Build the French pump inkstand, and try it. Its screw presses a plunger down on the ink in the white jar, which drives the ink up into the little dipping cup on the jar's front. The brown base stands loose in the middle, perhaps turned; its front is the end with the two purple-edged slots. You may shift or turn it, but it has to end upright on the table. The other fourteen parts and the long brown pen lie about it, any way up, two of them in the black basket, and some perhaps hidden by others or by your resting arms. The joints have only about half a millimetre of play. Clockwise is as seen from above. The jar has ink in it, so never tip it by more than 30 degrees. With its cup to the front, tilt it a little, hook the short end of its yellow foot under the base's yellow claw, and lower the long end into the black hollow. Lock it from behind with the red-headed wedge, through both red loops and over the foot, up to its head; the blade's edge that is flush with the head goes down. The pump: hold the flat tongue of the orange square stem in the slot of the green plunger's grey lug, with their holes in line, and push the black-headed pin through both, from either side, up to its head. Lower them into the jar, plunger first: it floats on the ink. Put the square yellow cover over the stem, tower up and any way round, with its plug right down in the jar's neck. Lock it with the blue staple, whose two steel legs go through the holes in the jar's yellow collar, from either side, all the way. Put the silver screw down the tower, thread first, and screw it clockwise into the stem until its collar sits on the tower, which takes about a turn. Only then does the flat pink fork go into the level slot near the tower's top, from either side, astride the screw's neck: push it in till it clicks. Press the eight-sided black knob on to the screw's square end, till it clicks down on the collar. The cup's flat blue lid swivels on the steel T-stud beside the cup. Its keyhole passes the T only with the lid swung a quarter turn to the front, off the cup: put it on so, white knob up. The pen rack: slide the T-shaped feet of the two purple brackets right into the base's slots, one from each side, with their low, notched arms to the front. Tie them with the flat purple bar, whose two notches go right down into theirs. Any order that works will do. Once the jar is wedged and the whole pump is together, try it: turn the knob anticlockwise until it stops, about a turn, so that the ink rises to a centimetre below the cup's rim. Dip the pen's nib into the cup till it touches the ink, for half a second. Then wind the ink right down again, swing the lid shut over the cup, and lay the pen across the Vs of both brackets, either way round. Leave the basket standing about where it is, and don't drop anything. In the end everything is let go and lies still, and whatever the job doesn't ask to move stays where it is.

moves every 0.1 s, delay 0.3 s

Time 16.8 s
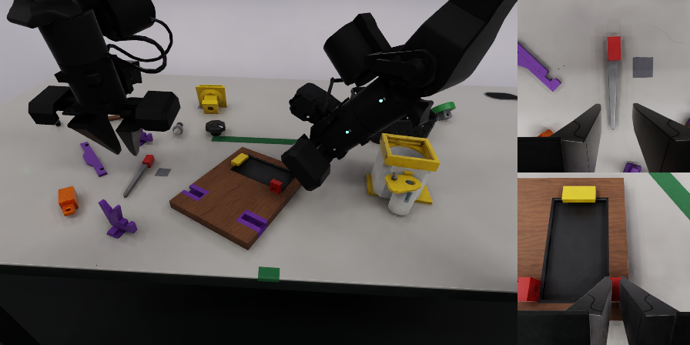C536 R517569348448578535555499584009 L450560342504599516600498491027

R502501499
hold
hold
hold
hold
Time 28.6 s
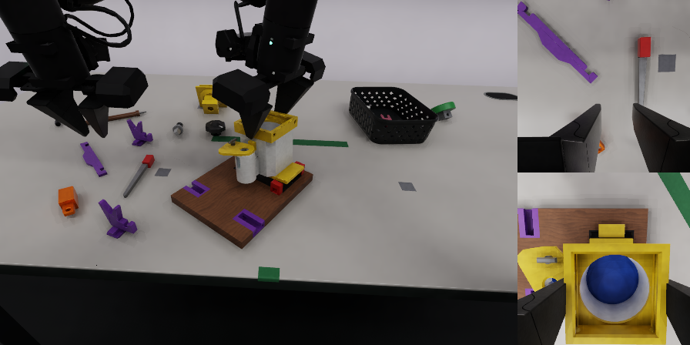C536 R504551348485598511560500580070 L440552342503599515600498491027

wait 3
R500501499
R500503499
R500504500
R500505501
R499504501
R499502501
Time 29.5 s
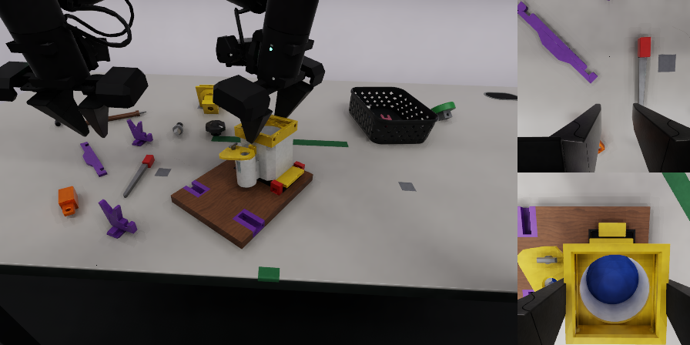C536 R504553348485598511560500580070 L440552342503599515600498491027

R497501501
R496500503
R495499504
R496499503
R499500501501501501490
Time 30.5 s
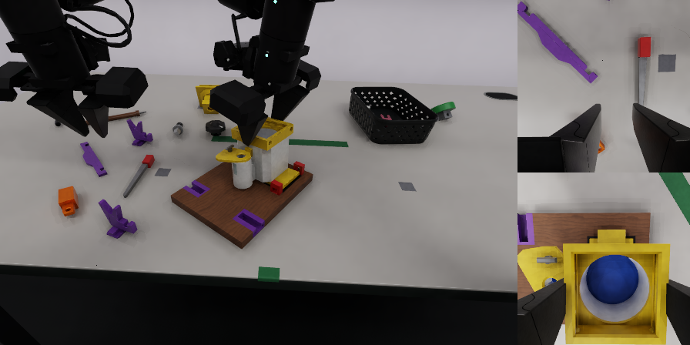C536 R502554349483598513561500579070 L440552342503599515600498491027

R502503499
hold
hold
hold
R500501500500500500514
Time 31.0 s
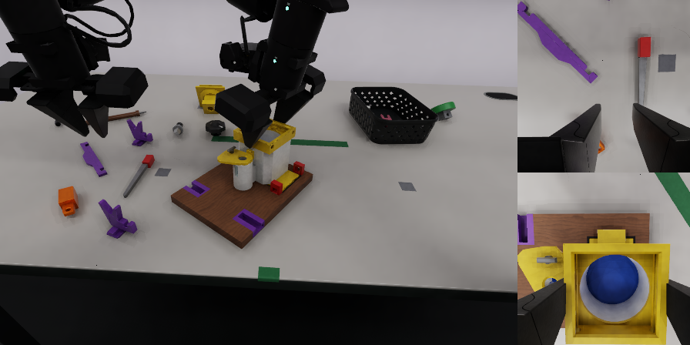C536 R503555348479596517561500579070 L440552342503599515600498491027

R500501500500500500511
R499500500500500500509
hold
hold
hold
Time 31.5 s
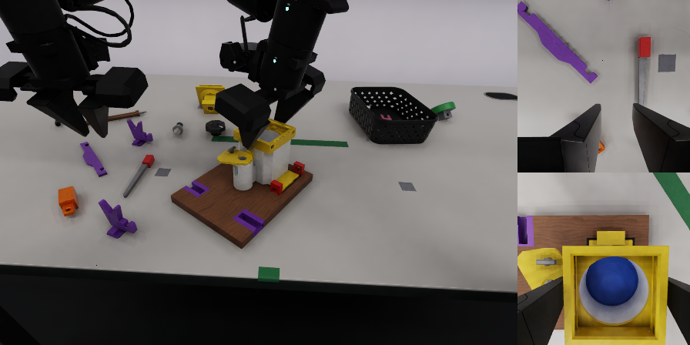C536 R503555349479596517561500579079 L440552342503599515600498491027

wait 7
R503488498 L510501499
R506476496 L519502498
R504475499504496500460 L523506499
R501481502506492500460 L521509500
R498486505509488499460 L515516501
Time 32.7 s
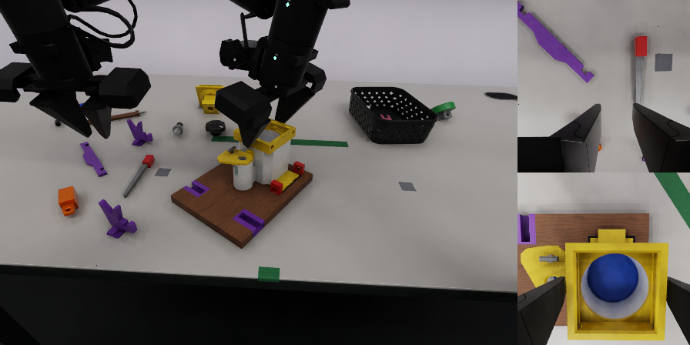C536 R504552348479596516561500579079 L442552341503599515600498491027

R496489506511486499478 L509520503
R496489507513485498490 L503514502
R496489507513484498500 L501505501
R496490507512484498500
R496490507512484499500
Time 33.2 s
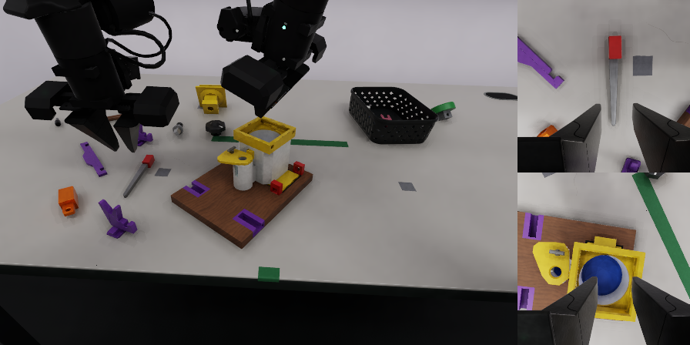C536 R503544350476594525546488588029 L450559342503599515600498491027

R496489508512485499500
R495489508512484499500
R496489507512484498500
R496490507512484498500
R496490507512485499500
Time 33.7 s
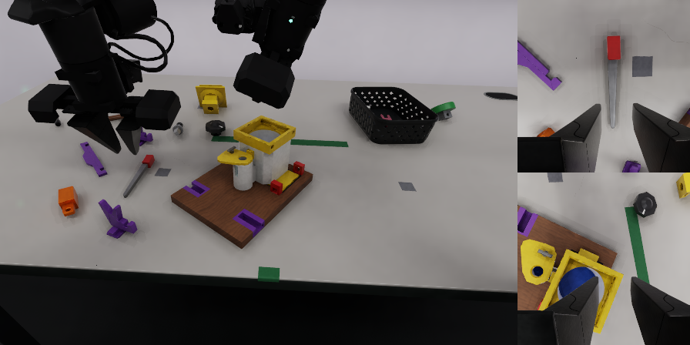C536 R501538354470588536521469593028 L450559342503599515600498491027

R496490507513485499500
R496489507513485498500
R495489507512484498500
R495489507512484499500
R495489507512484499500
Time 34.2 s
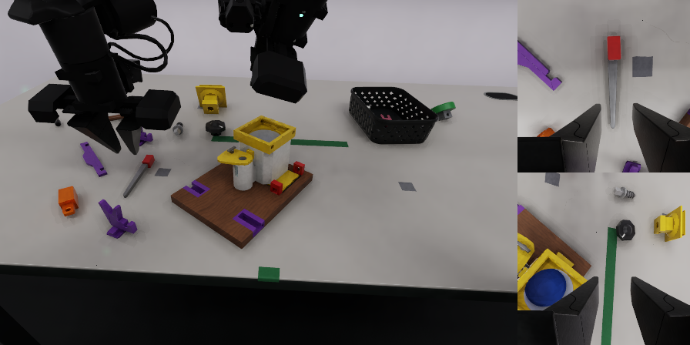C536 R499533358461581545495450586028 L450559342503599516600498491027

R495489506512484498500
R496489507512485498500
R496489507513485499500
R496489507513484499500
R496491505511485499500
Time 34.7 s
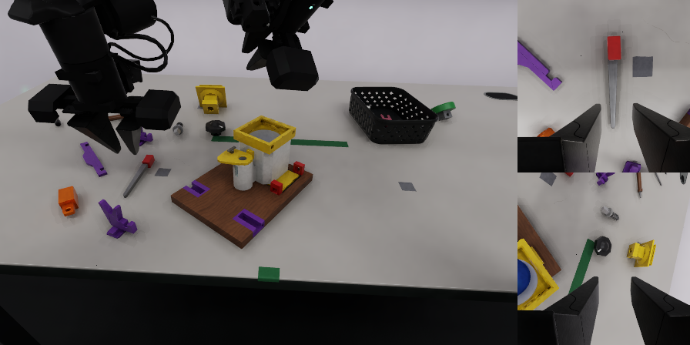C536 R496528362450573548471435570028 L450559342503599516600498491027

R496492505509488499500
R497494504507490499500
R499496502504495499500
R499497502504495499500
R498496502505494499500
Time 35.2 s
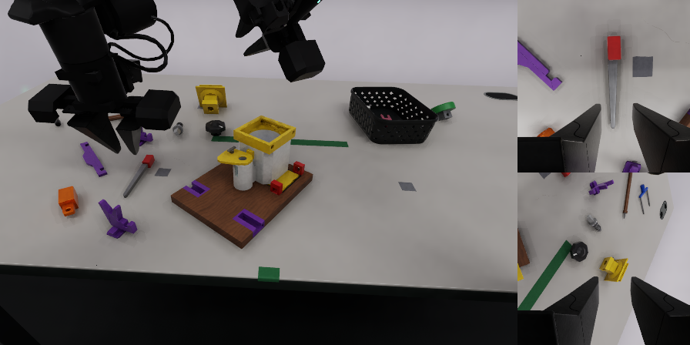C536 R494523365440565546456425548028 L450559342503599516600498491027

R498494503506493500500
R498495503506493500500
R498497502504495500500
R499499501502497499500
hold
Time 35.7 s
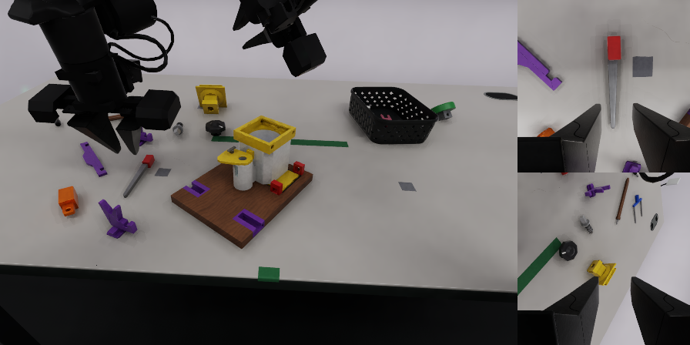C536 R493521366436562545450421537028 L450559342503599516600498491027

hold
hold
hold
L500511502500499499500
L501519505
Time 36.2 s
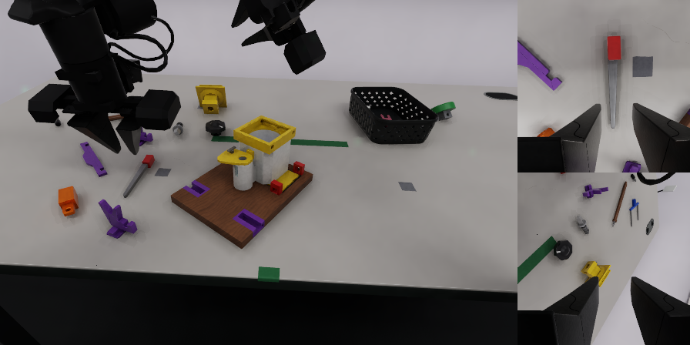C536 R493520367434561544448421533028 L450559342503599516600498491027

L501520504499500498500
L500516503
L500514502
L500512502
L500510501
L500507501
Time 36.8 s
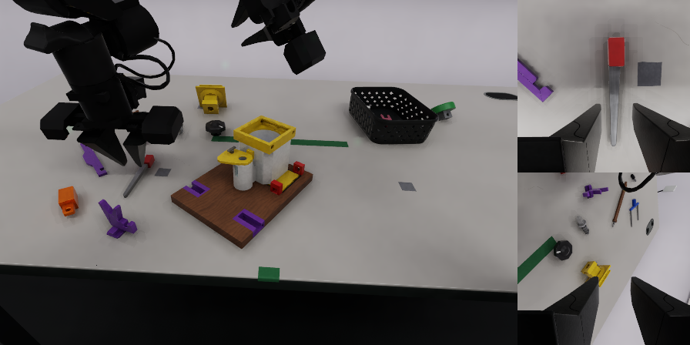C536 R493520367434561544448421533028 L450567343505599515600496492027

L500506501
L500506500
L500506501
L500506500
L500505501
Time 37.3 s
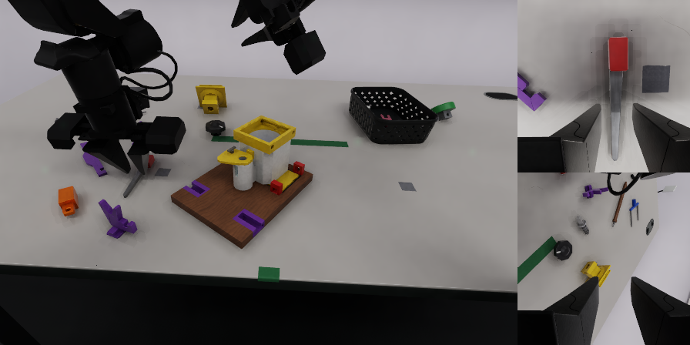C536 R493520367434561544448421533028 L450571344505599515600496492027

L500503500
hold
L501500500500500500473
L500500500500500500473
L500500500500500500485
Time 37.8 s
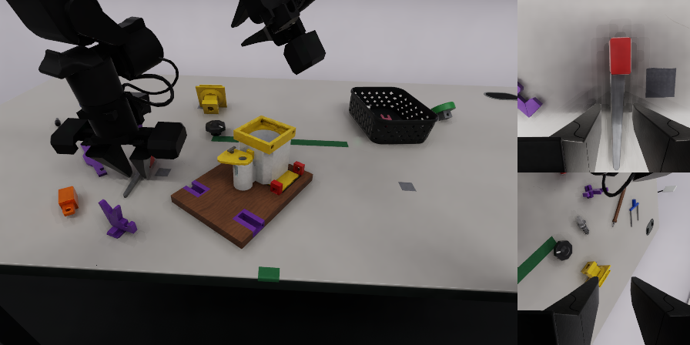C536 R493520367434561544448421533028 L450573344505599515600496492027

L500500500500500500493
L500500500500500500493
L500500500500500500493
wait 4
R490506500499501500500 L500486500
R479512499499501499500 L501472500
R473516499 L503471504501505497493
R474516501499501498500 L505478506500510494493
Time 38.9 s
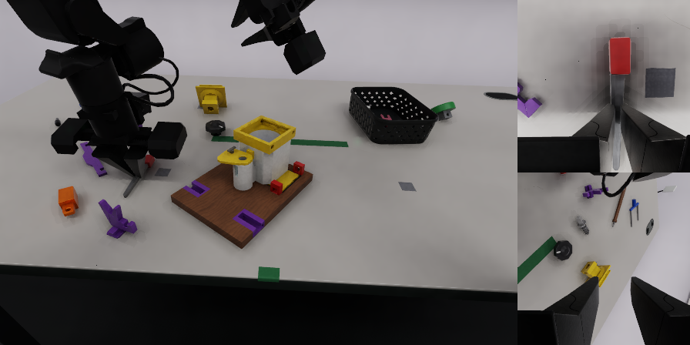C536 R492521367434561544448421533028 L450572344505599515600496492008

R484508501 L508482509500515491493
R495502501 L510483510500517490493
L511483511500518490493
L511483511500517490493
L511484510499517490493
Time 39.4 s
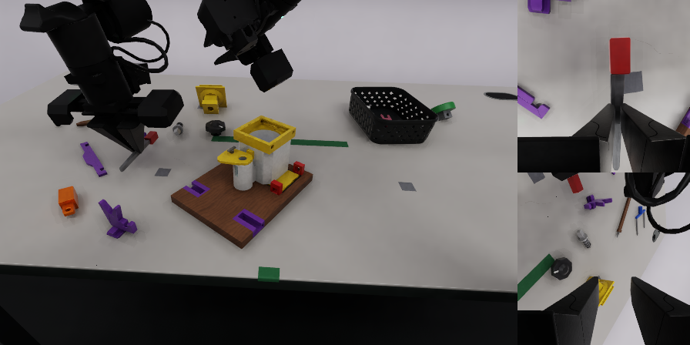C536 R482527366436564544446423534028 L452561347516598513597487478008

L510484511500518490493
L510484510500518490493
L510484510500517490493
L511484510499517489493
L510484510499518489493
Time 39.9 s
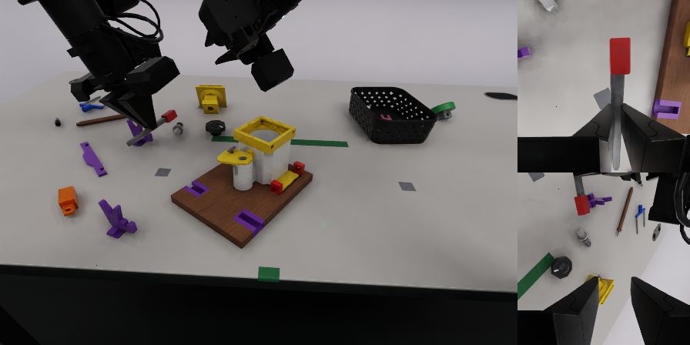C536 R482527367437564544446423534028 L457554352534594505584472454008

L510484510500518490493
L510483510500517490493
L506490506500510494493
L506492504500509494493
L505491505499510494493
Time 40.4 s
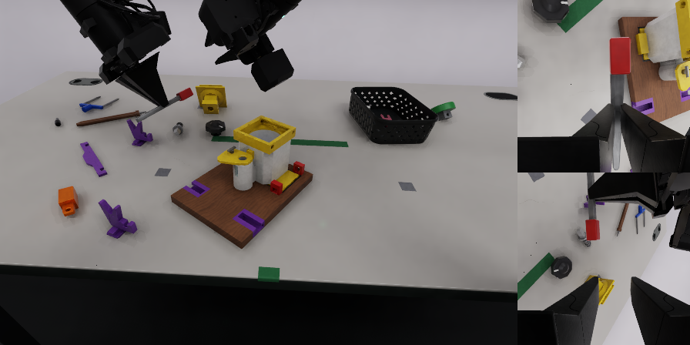C536 R482527367437564544446423534028 L462545357552585489557456431008

L506489506500511494493
L503494504500506496493
L503496504500504497493
L503495503500505497493
L503494503500506497493
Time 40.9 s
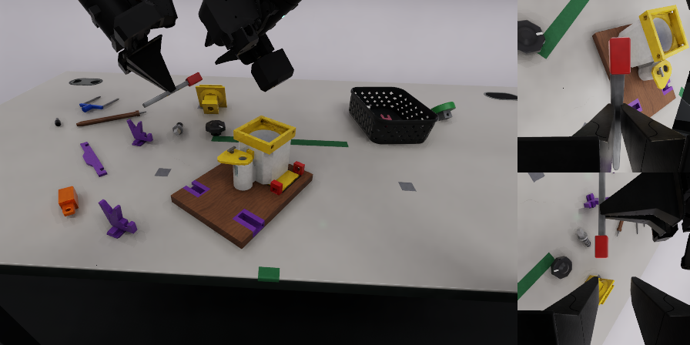C536 R482527367437564544446423534028 L464541360558579478539450423008

L503495502500505497493
L503495502499505497493
L503495503500505497493
L502496502500504497493
L501498501
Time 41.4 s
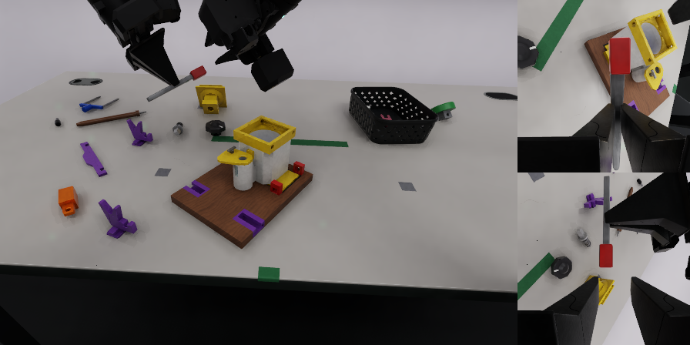C536 R482527367437564544446423534028 L466539362560576473531448420008

hold
hold
hold
hold
R495506504
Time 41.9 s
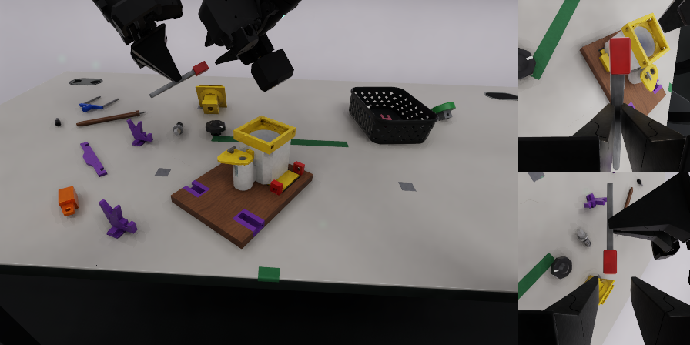C536 R482527367437564544446423534028 L466538362561574471525447419008

R491511507
R491511508
R493508507
R494506506
R494505504
R495505503
R497504503
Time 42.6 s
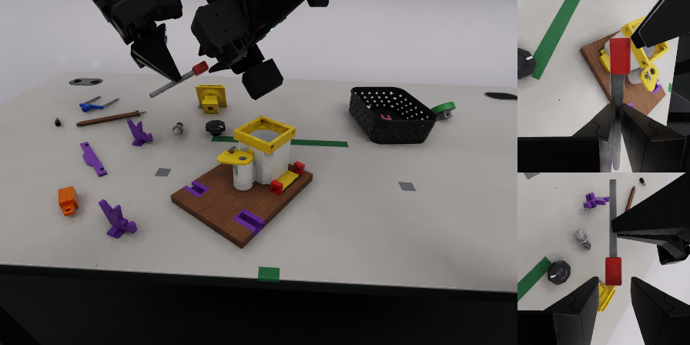C536 R479532369436564544446423534028 L466538362561574470525447419008

R497502503
R497503503
R496503503
R497502503
hold
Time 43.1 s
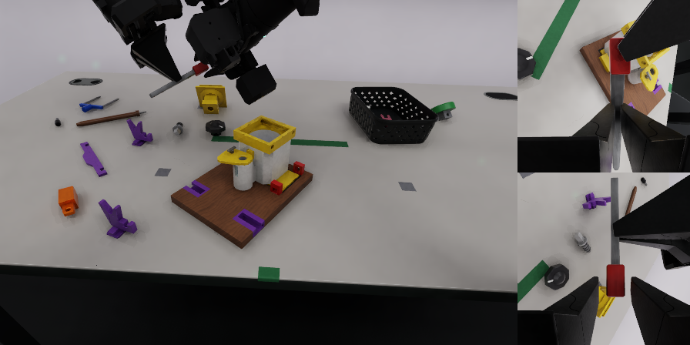C536 R477534371436564543446423534028 L466538362561574471525447419008

hold
R501500500500500501479
R501500500500500501479
R500500500500500500488
R500500501500500500494
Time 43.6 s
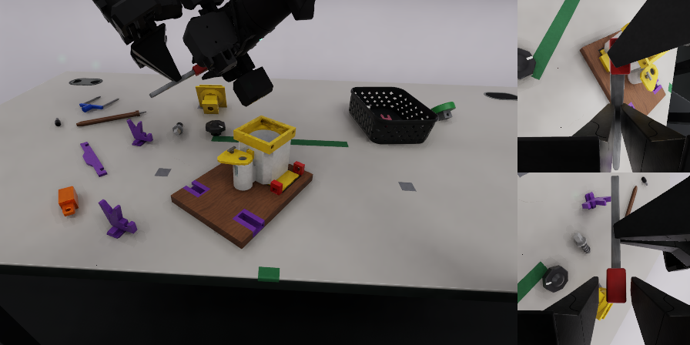C536 R476535371436564543446423534024 L466538363561574471525447419008

R500500501500500500494
R500499500500500500494
hold
hold
hold
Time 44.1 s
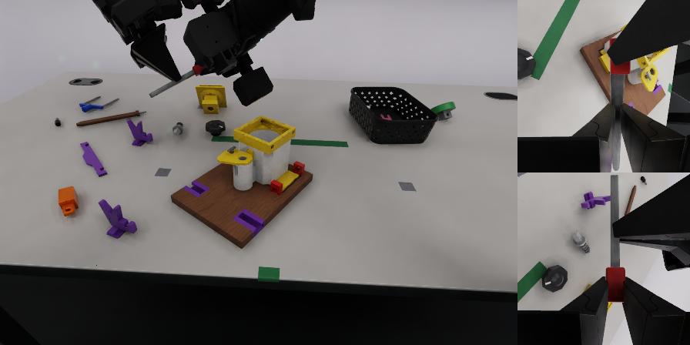C536 R476535372436563544447423534014 L466538363561573471525447419008

hold
hold
L500500500500500500514
L500500500500500501510
L500500500500500500507
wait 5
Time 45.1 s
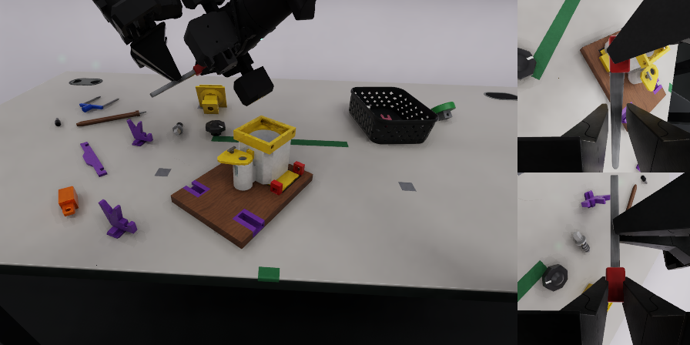C536 R476535372436564544447423535014 L466538363561574471525447419018

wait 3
R510494495499499500490 L493491502
R521489490498499499490 L487481505
R529486489496499498490 L491481506501493500513
R532488490494499497490 L499487504501487500513
R534488491492498496490 L506490503501482500508
R533489491492498496490 L508490502501481500500
R533489492492498496490 L510490502502480500500
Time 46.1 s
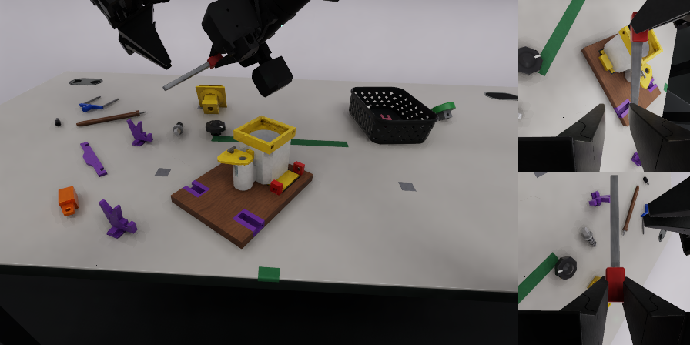C536 R484530369437566541445425537014 L463532364562574474530447420025

R533488493492499496490 L510490502502479499500
R533490494491498496490 L509490502501480499500
R534491494490498495490 L509491502501480499500
R534493494489497495490 L509490502501480500500
R535495495488498494490 L509490502502480500500
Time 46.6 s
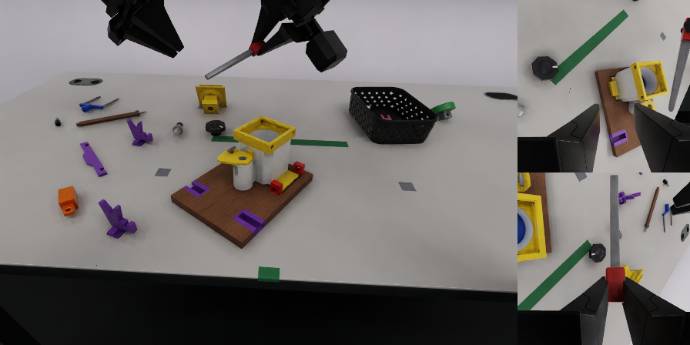C536 R501525365441576529440435547014 L468527365566575499555450434030

R535498497487498493490 L508490501501480500500
R535501498485497493490 L508491501501480499500
R535503500484496492490 L509490501502480499500
R535504501483497492490 L509490502502479499500
R532513503482497491490 L509489502502479499500
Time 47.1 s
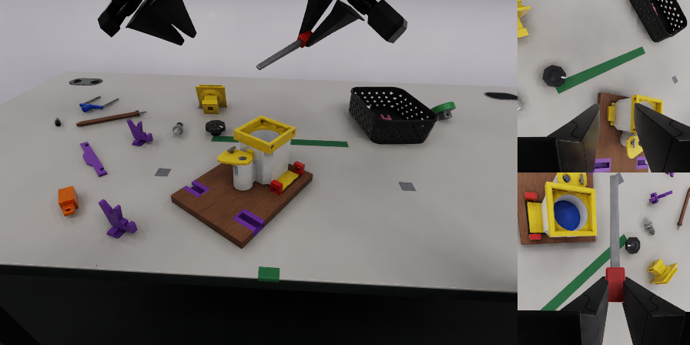C536 R518522363448585510432453556014 L473522366562575524575452455030

R526519505483497492490 L508490502501480499500
R517527507486497493490 L507490501501480500500
R511531507488498494490 L507490501501480500500
R505534507491498496490 L508489502501479499500
R502534509493498497490 L508490502501479499500
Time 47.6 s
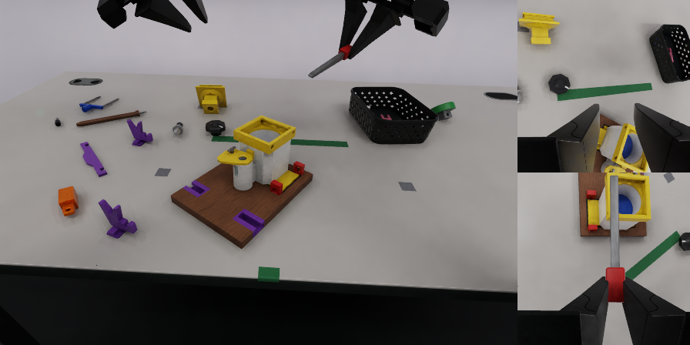C536 R534528364460590481424480562014 L478518367549574546587454482030

R501534507494499497490 L507490501501480499500
R500534508495499497490 L507491501501480500500
R499534507495499498490 L508491501501479500500
R497534507495499498490 L507491501501480500500
R498521504497499499490 L504494501501487500500
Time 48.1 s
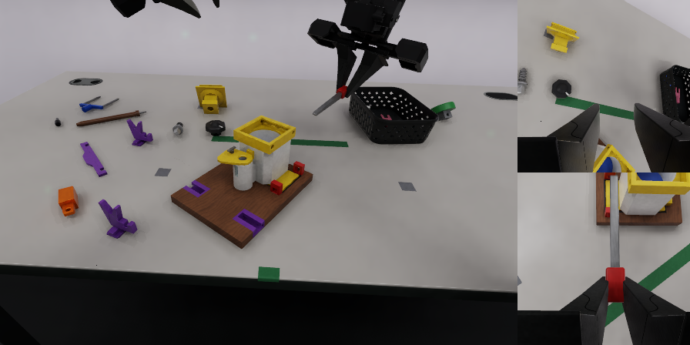C536 R536545368467588467422494562014 L483512368530572562588454511030

R498518503498500499490 L501498500501496500500
R498519503
R498520503498500499490
R499513503
R499510501
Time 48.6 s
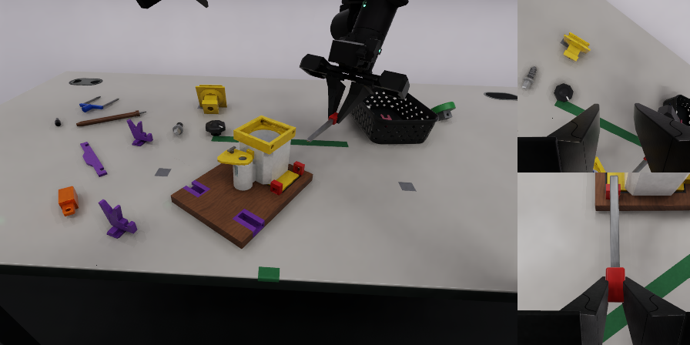C536 R535558370469587461421499561014 L485510369515571569584455529030

R499510500
R499510499
R499507499
R499506499
R499506499
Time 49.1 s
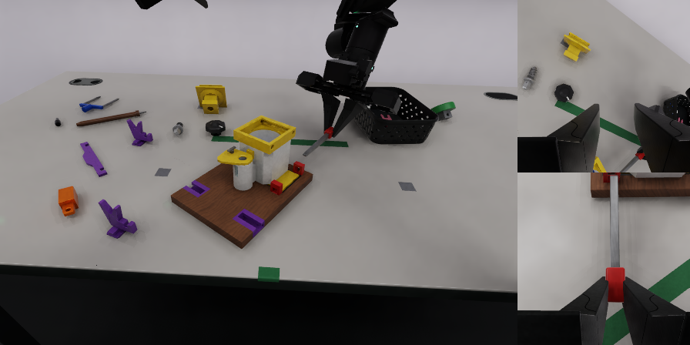C536 R535565370470587460421501561014 L485510369515571569584455529030

R499507499
R499506500
R500504500
hold
hold
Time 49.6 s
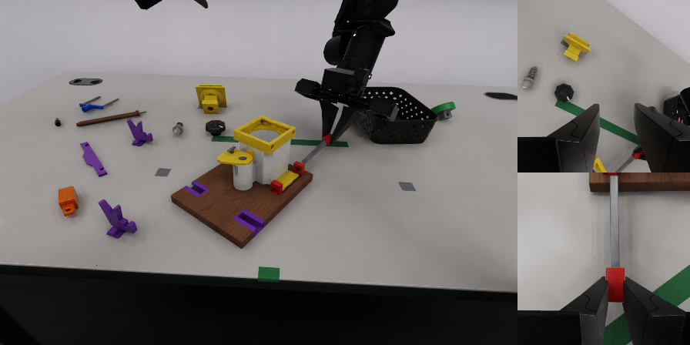C536 R534569370470587460421501561014 L485510369515571569584455529030

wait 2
R499500498499500500490
R499500496498500499490
R499500496
R498501496
R497501496
R497500496
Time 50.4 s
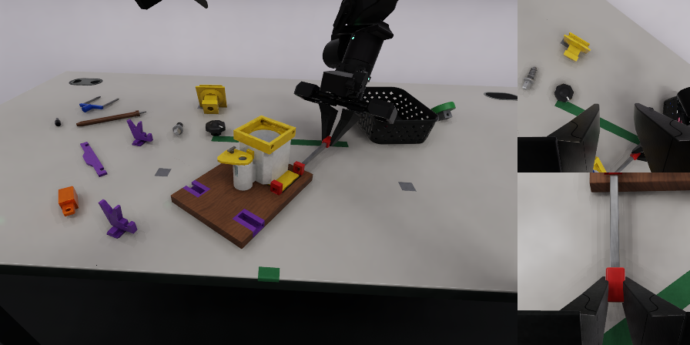C536 R534569369471586459421502561014 L485510369515571569584455529030

R496500496
R496500495
R495500494
R494500492
R492500489
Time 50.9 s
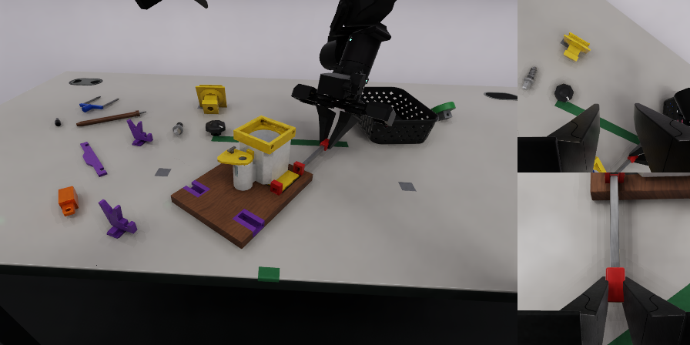C536 R533570367471586458421503561014 L485510369515571569584455529030

R490501487
R489501486
R489501486
R490500486
R489500486499500501490
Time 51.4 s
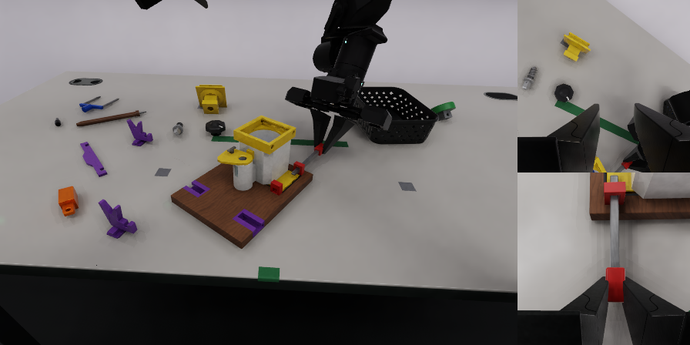C536 R529570362471586458421503561014 L485510369515571569584455529030

R489501486
R490501488
R494500492
R495500493
R496500495
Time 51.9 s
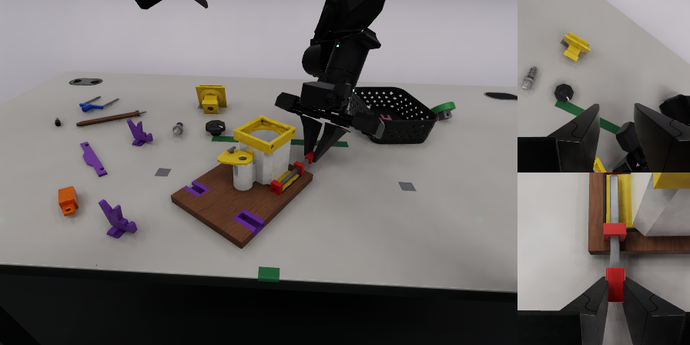C536 R524570355470586458421503561014 L485510369515571569584455529030

R496501494
R495500494
R497500496
R497500496
R496500495
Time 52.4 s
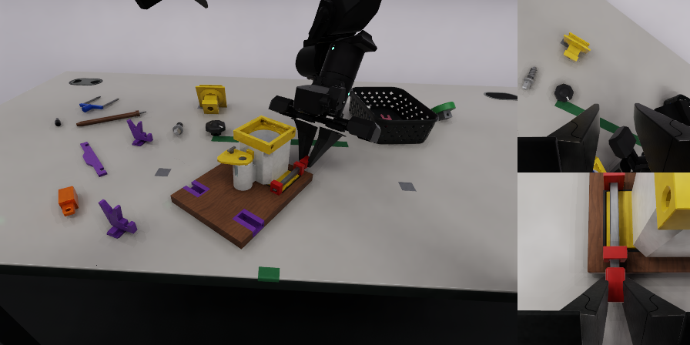C536 R521570352471586458421503561014 L485510369515571569584455529030

R497499497
hold
hold
hold
hold
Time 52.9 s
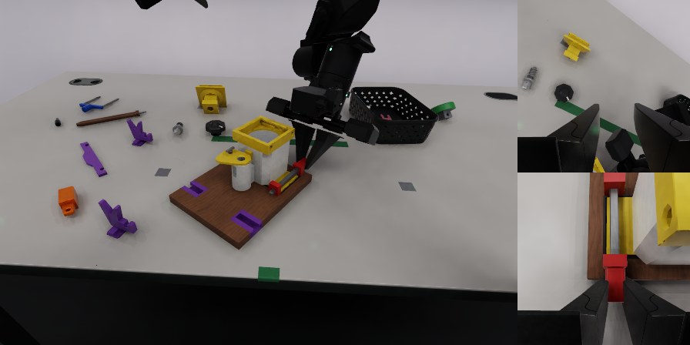C536 R520570351471586458421503561014 L485510369515571569584455529030

R499500500500500500514
R500500500500500500509
R500500500500500500507
hold
hold
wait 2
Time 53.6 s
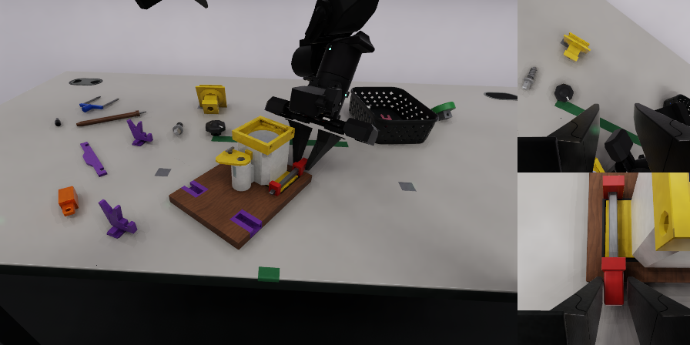C536 R520570350470586458421503561023 L485510369515571569584455529030

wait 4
R505488506
R509477511
R518475515501507501540
R524480515501514501540
R529485516500518501536
R529487516500519501517
R529488515500519502507
R530489516500520502500
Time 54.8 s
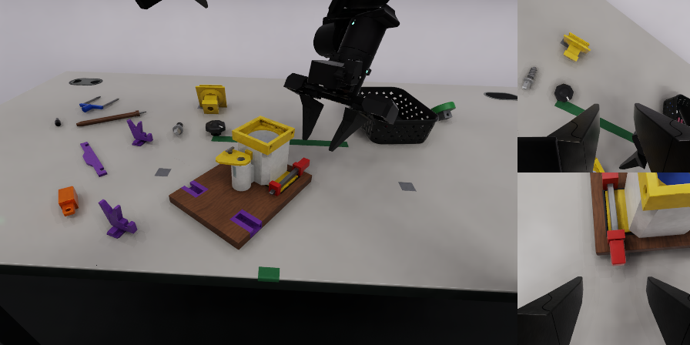C536 R528561357465586463429502571058 L485510369515571569584455529030

R531490516500520502500
R531491516500519501500
R530492516500519501500
R530492517500520502500
R531493517500520502500
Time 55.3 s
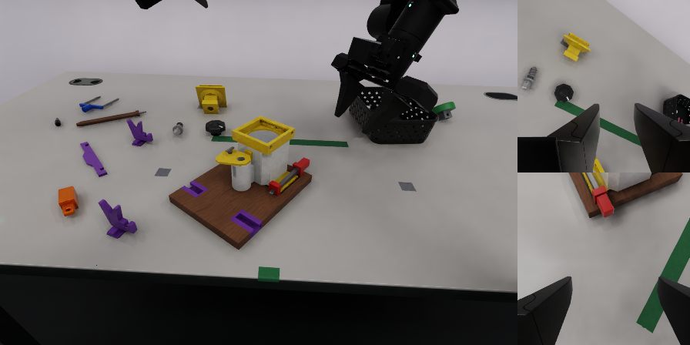C536 R543555364453585477457500590069 L485510369515571569584455529030

R531494517501520502500
R532495517501520501500
R531496517500520501500
R532497517500520502500
R532498517500520502500
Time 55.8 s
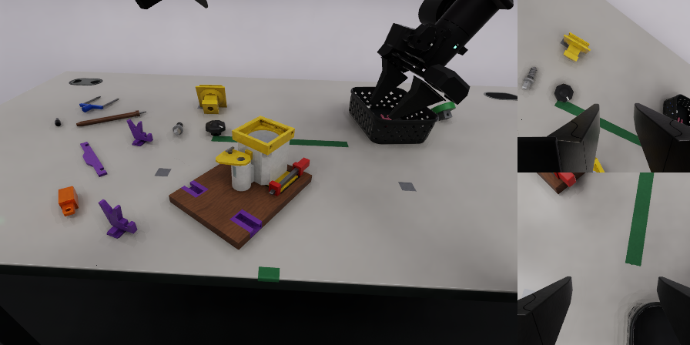C536 R559552372446584495489499599069 L485510369515571569584455529030

R531499517501520502500
R532499517501520501500
R532500517500520501500
R532500517500520502500
R532501518500520502500
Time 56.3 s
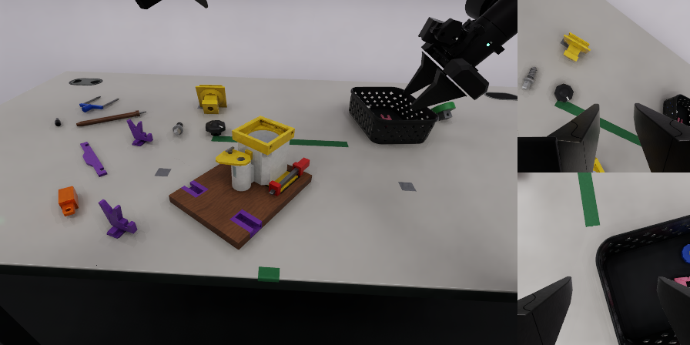C536 R574551379446583513521499598069 L485510369515571569584455529030

R533501518501520502500
R533502518501520501500
R532502517501520501500
R533504517500520502500
R532503518500520502500
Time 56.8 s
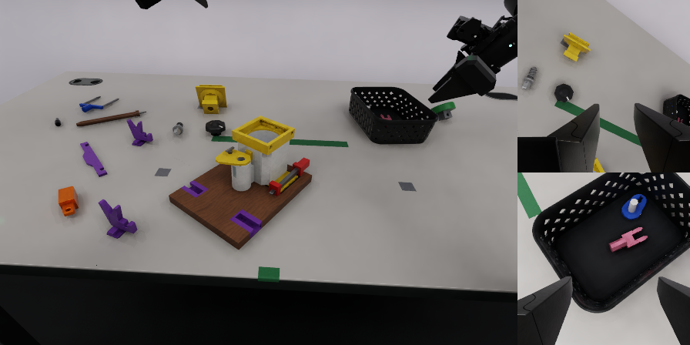C536 R591551388453582534556498583069 L485510369515571569584455529030

R533503517500520501500
R532503516501520501500
R521502511501513501500
R516503510500511501500
R516504510500511501500
